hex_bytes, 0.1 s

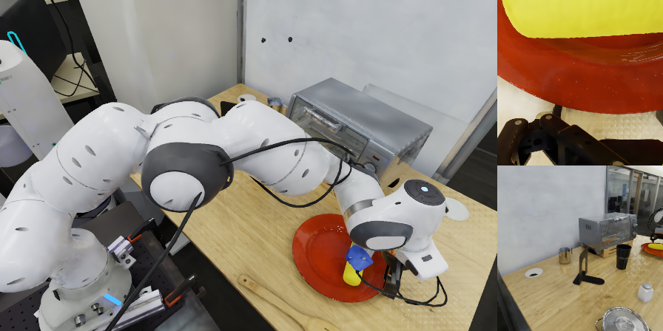R 372 731 291, 13 99 -7, 47 0 88, 88. Camera 732, 0 71 70, 100 0 0

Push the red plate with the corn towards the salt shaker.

9168047D87F18277FC00E
